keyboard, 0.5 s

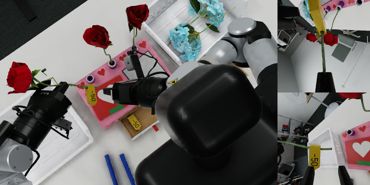R -80 1018 203, -80 57 19, 60 74 31, 42. L -219 948 201, 42 39 82, -82 56 16, 4. Camera 1354, 0 98 19, 100 0 0

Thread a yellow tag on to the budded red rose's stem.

L> a19 r35 s17 k3 e5 j5 x4
